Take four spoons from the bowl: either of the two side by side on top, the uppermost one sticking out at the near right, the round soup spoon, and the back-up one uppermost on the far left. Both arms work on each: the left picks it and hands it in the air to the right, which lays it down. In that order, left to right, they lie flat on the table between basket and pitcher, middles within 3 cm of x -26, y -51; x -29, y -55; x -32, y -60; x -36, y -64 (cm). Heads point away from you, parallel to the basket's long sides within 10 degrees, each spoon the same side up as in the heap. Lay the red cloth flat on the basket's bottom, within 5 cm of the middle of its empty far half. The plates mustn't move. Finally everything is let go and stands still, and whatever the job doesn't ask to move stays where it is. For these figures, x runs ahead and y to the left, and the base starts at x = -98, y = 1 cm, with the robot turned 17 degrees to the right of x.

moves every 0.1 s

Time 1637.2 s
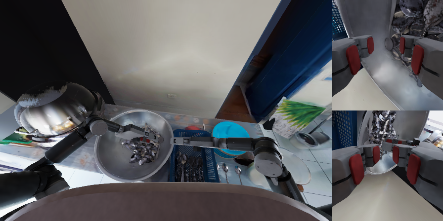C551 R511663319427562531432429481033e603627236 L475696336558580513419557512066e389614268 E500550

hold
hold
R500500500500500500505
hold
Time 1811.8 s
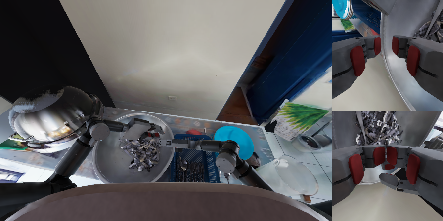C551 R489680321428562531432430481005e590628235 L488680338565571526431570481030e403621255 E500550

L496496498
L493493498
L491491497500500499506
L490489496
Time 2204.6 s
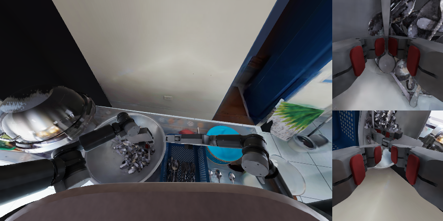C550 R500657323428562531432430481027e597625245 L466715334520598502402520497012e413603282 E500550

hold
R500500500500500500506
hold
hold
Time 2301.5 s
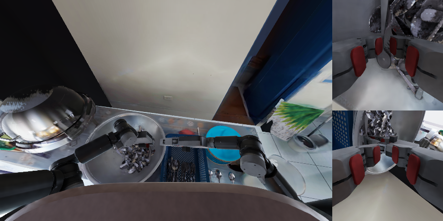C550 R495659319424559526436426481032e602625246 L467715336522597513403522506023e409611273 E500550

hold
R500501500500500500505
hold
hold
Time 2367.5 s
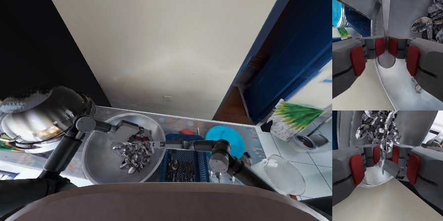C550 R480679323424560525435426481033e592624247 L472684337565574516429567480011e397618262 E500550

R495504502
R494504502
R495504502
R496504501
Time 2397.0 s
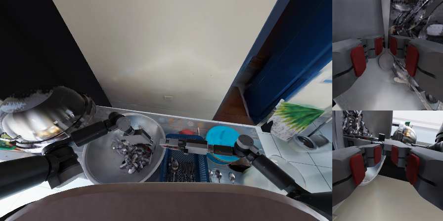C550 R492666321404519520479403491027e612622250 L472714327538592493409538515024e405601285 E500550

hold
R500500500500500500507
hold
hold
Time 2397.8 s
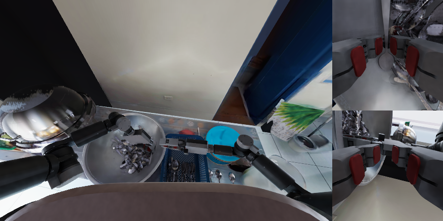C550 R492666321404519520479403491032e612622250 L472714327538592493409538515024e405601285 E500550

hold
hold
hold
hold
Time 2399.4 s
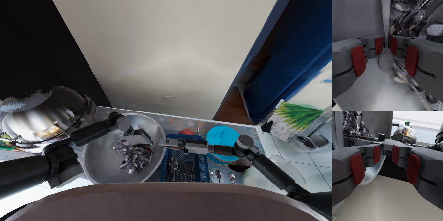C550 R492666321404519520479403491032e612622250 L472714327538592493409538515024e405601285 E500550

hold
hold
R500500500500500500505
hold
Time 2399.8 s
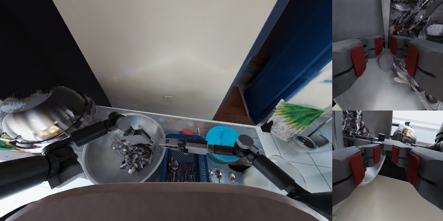C550 R492666321404519520479403491028e612622250 L472714327538592493409538515024e405601285 E500550

hold
R500500500500500500505
hold
hold
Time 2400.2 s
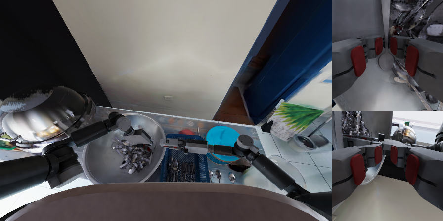C550 R492666321404519520479403491028e612622250 L472714327538592493409538515024e405601285 E500550

R500501500500500500505
hold
hold
hold
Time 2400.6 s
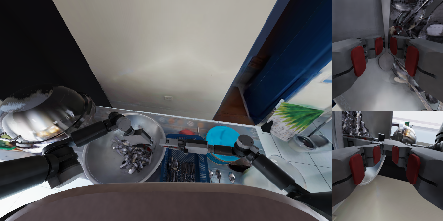C550 R492666321404519520479403491032e612622250 L472714327538592493409538515024e405601285 E500550

L500500500
L500499500
hold
R500500500500500500506
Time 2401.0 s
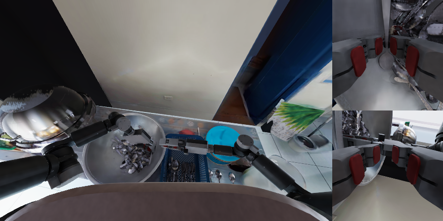C550 R492666321404519520479403491032e612622250 L472714327538592493409539515024e405601285 E500550

hold
hold
R500501500500500500505
hold
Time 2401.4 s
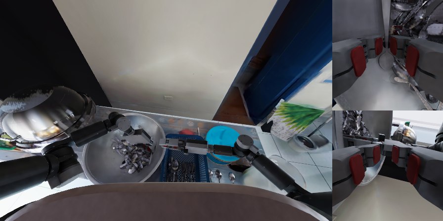C550 R492666321404519520479403491029e612622250 L472714327538592493409539515024e405601285 E500550

hold
hold
hold
hold
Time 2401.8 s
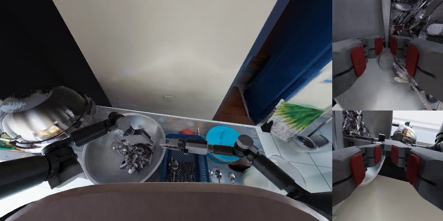C550 R492666321404519520479403491028e612622250 L472714328538592493409539515024e405601285 E500550

hold
R500500500500500500505
hold
hold
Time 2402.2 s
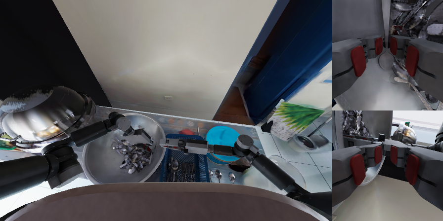C550 R492666321404519520479403491029e612622250 L472714327538592493409539515024e405601285 E500550

R500500500500500500505
hold
hold
R501500500500500500505
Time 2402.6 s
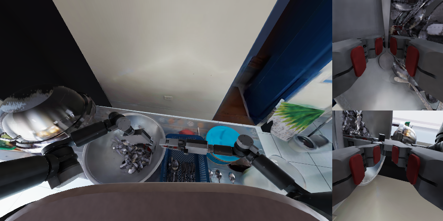C550 R492666321404519520479403491032e612622250 L472714327538592493409539515024e405601285 E500550

R500500500
hold
hold
hold
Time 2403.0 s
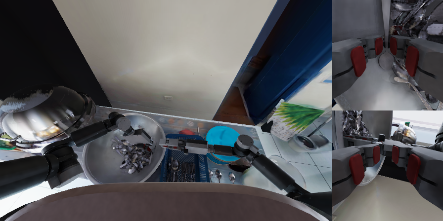C550 R492666321404519520479403491033e612622250 L472714327538592493409539515024e405601285 E500550

hold
hold
R500501501500500500507
R500501500
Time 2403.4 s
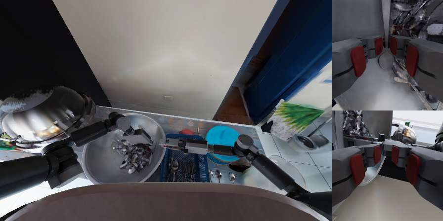C550 R492666321404519520479403491030e612622251 L472714327538592493409539515024e405601285 E500550

hold
R500500500500500500506
hold
hold
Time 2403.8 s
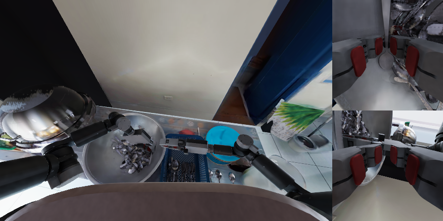C550 R492666321404519520479403491028e612622251 L472714327538592493409539515024e405601285 E500550

R500500500500500500507
hold
hold
R500501500500500500505
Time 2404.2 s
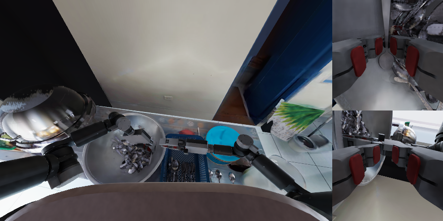C550 R492666321404519520479403491033e612622251 L472714327538592493409539515024e405601285 E500550

hold
hold
hold
hold
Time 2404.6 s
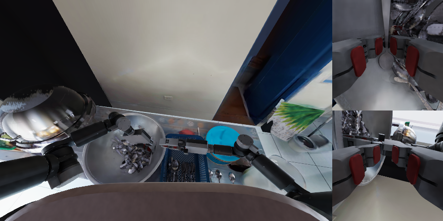C550 R492666321404519520479403491032e612622251 L472714327538592493409539515024e405601285 E500550

hold
hold
R500500500500500500506
hold
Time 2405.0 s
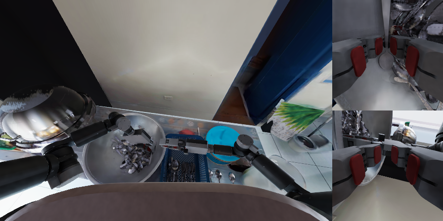C550 R492666321404519520479403491027e611622251 L472714327538592493409539515024e405601285 E500550

hold
R500500500500500500505
hold
hold
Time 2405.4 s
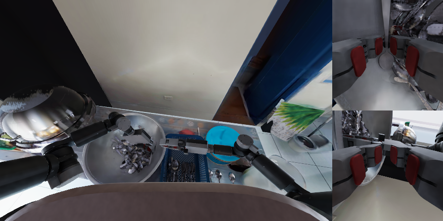C550 R492666321404519520479403491028e612622250 L472714327538592493409539515024e405601285 E500550

R500500500500501500505
hold
hold
hold
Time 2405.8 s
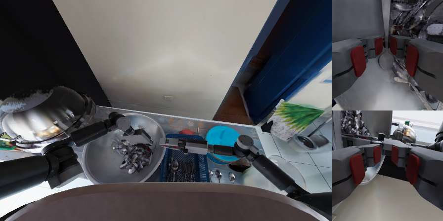C550 R492665322404519520479403491030e612622250 L472714327538592493409539515024e405601285 E500550

hold
hold
hold
R500500500500500500506
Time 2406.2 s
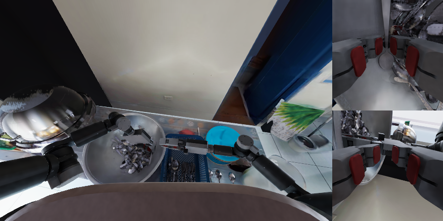C550 R492666322404519520479403491032e612622250 L472714327538592493409539515024e405601285 E500550

hold
hold
R500501500500500500506
hold
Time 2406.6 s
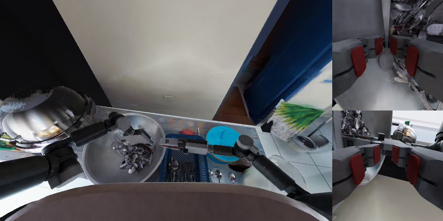C550 R492666322404519520479403491028e612622250 L472714327538592493409539515024e405601285 E500550

hold
hold
hold
hold
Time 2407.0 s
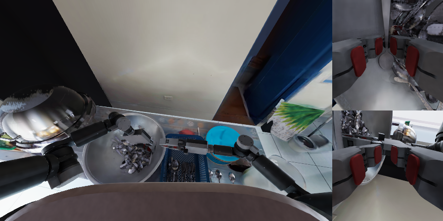C550 R492666322404519520479403491027e612622250 L472714327538592493409539515024e405601285 E500550

hold
R501500500500500500505
hold
hold
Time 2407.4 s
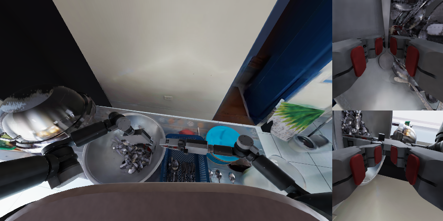C550 R492666321404519520479403491029e612622250 L472714327538592493409539515024e405601285 E500550

R500500500500500500506
hold
hold
R500501500500500500505
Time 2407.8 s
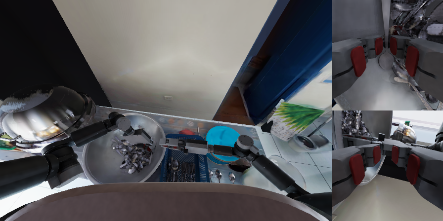C550 R492666321404519520479403491032e612622250 L472714327538592493409539515024e405601285 E500550

hold
hold
hold
R500500500500500500505
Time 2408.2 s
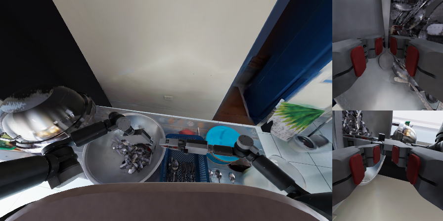C550 R492666321404519520479403491033e612622250 L472714327538592493409539515024e405601285 E500550

hold
hold
R500500500500500500506
hold
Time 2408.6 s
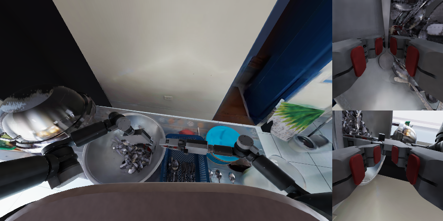C550 R492666321404519520479403491027e612622250 L472714327538592493409539515024e405601285 E500550

hold
R500501500500500500507
hold
hold
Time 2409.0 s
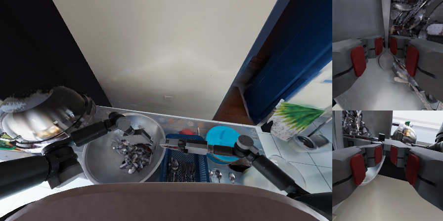C550 R492666321404519520479403491025e612622250 L472714327538592493409539515024e405601285 E500550

R500500500500500500505
L500501500501501500500
L500502500
L500502499
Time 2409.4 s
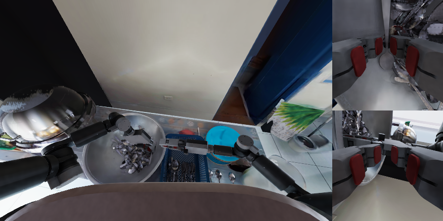C550 R492666321404519520479403491028e612622250 L472714327538592493409539515024e404601284 E500550

R500500500500500500505
L500501500
L500502500
R500501500500500500505
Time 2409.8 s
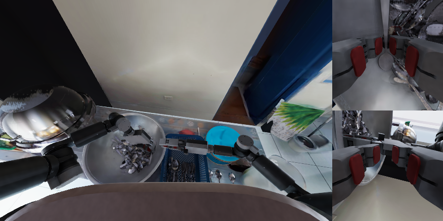C550 R492666321404519520479403491033e612622250 L472715327538592493409538515023e404601284 E500550

hold
hold
R500500500500500500506
hold
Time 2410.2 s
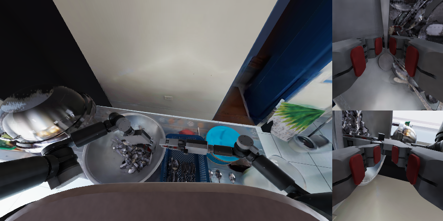C550 R492666321404519520479403491028e611622250 L472715327538592493409538515023e404601284 E500550

hold
R500500500500500500506
hold
hold
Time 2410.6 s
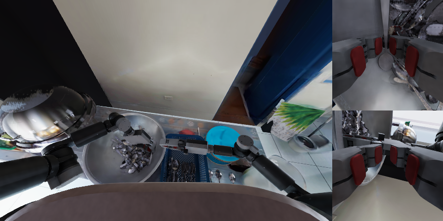C550 R492666321404519520479403491024e611622250 L472715327538592493409538515023e404601284 E500550

R500500500500500500505
hold
hold
hold
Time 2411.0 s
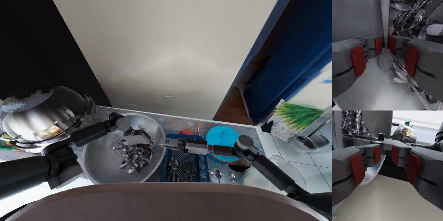C550 R492666321404519520479403491030e611622250 L472715327538592493409538515023e404601284 E500550

hold
hold
hold
R500501500500500500507
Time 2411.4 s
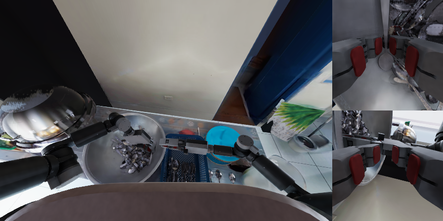C550 R492666321404519520479403491032e611622250 L472715327538592493409538515023e404601284 E500550

hold
hold
R500500500500500500505
hold
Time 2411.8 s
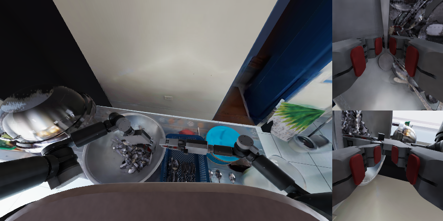C550 R492666321404519520479403491027e611622250 L472715327538592493409538515023e404601284 E500550

hold
R500500500500500500507
hold
hold
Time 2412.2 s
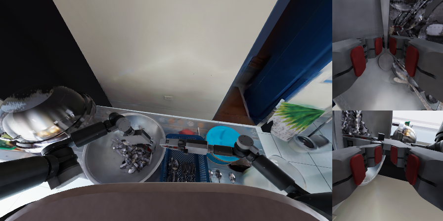C550 R492666321404519520479403491029e611622250 L472715327538592493409538515023e404601284 E500550

R500500500500500500506
hold
hold
R500500500500500500505
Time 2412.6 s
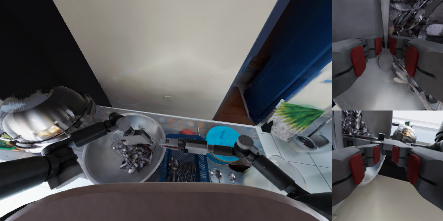C550 R492666321404519520479403491032e611622250 L472715327538592493409538515023e404601284 E500550

hold
hold
hold
hold
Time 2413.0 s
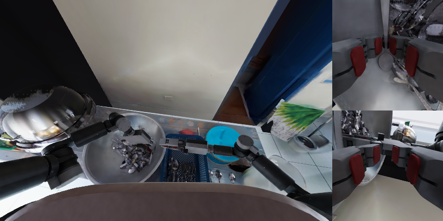C550 R492666321404519520479403491029e611622250 L472715327538592493409538515023e404601284 E500550

hold
hold
hold
hold
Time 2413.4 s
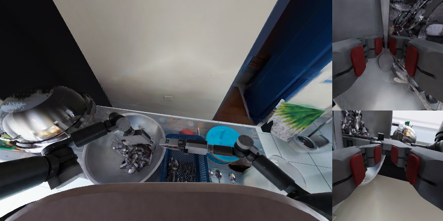C550 R492666321404519520479403491027e611622250 L472715327538592493409538515023e404601284 E500550

hold
R500501500500500500505
hold
hold
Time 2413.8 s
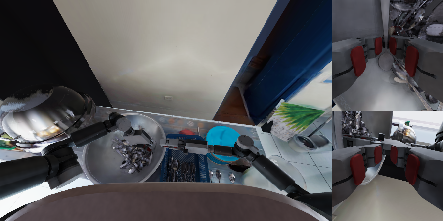C550 R492666321404519520479403491029e611622250 L472715327538592493409538515023e404601284 E500550

R500500500500500500506
hold
hold
R500500500500500500506
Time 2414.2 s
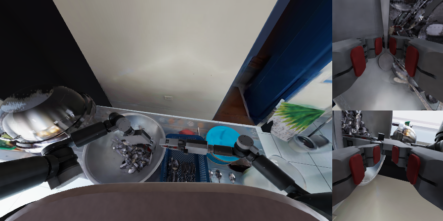C550 R492666321404519520479403491032e611622250 L472715327538592493409538515023e404601284 E500550

hold
hold
hold
hold
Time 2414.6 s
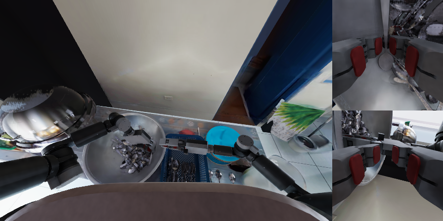C550 R492666321404519520479403491031e611622250 L472715327538592493409538515023e404601284 E500550

hold
hold
R500501500500500500506
hold
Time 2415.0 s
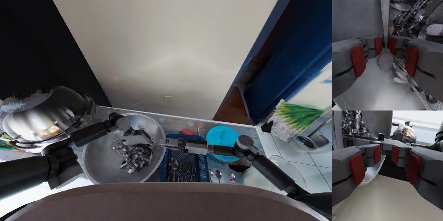C550 R492666321404519520479403491027e611622250 L472715327538592493409538515023e404601284 E500550

hold
R500500500500500500506
hold
hold
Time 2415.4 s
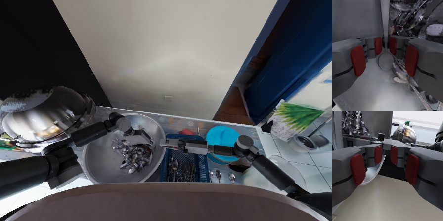C550 R492666321404519520479403491029e611622250 L472715327538592493409538515023e404601284 E500550

R500500500500500500505
hold
R500500500
hold
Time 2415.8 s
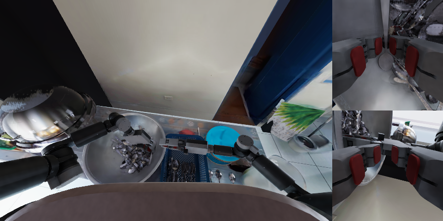C550 R492666321404519520479403491031e611622250 L472715327538592493409538515023e404601284 E500550

hold
hold
hold
R500500500500500500505
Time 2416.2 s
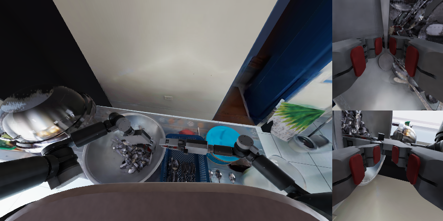C550 R492666321404519520479403491030e611622250 L472715327538592493409538515023e404601284 E500550

R500501500
R500501500
R501500500500500500506
hold
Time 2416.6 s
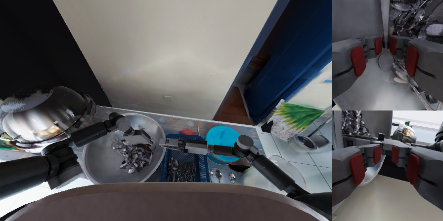C550 R492666321404519520479403491028e611622250 L472715327538592493409538515023e404601284 E500550

hold
R500500500500500500506
hold
hold
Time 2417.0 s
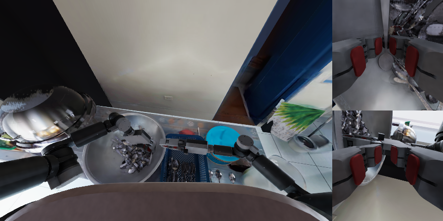C550 R492666321404519520479403491028e611622250 L472715327538592493409538515023e404601284 E500550

hold
hold
hold
hold
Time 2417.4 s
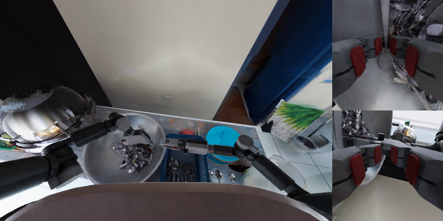C550 R492666321404519520479403491026e611622250 L472715327538592493409538515023e404601284 E500550

R500501500500500500505
hold
hold
R500500500500500500506
